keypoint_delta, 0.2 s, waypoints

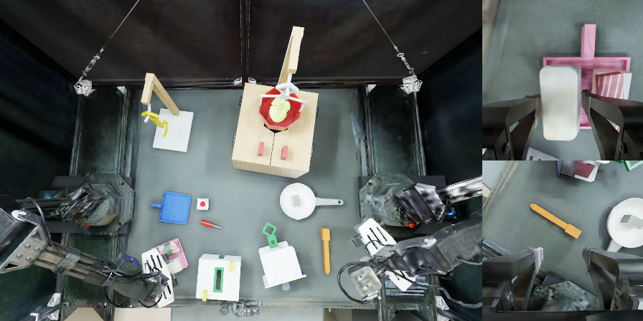R 282 669 -113, -22 97 -14, -53 1 85, 42. L -241 843 -198, -9 99 -5, -39 1 92, 38. Camera 881, -2 98 17, 100 2 0

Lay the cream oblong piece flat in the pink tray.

R500500500498500504502500496 L496514501492498501489502509
